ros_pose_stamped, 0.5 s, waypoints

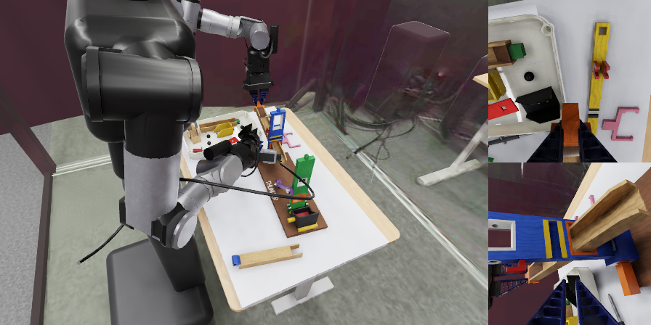R 329 71 124, 78 51 -37, -19 -38 -91, 12. L 418 297 129, -1 -4 -100, 99 -13 0, 16. Camera -19 -605 821, 26 64 -72, 92 -38 0
right_pose: {position: {x: 0.3288, y: 0.0711, z: 0.1240}, orientation: {x: -0.768, y: 0.312, z: -0.318, w: 0.460}}
right_gripper: {position: 0.0120}
left_pose: {position: {x: 0.4184, y: 0.2974, z: 0.1292}, orientation: {x: 0.750, y: 0.661, z: -0.019, w: 0.013}}
left_gripper: {position: 0.0159}

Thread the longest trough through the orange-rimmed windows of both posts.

right_pose: {position: {x: 0.3289, y: 0.0712, z: 0.1243}, orientation: {x: -0.768, y: 0.311, z: -0.318, w: 0.460}}
right_gripper: {position: 0.0118}
left_pose: {position: {x: 0.4163, y: 0.2824, z: 0.1272}, orientation: {x: 0.751, y: 0.660, z: -0.020, w: 0.013}}
left_gripper: {position: 0.0000}
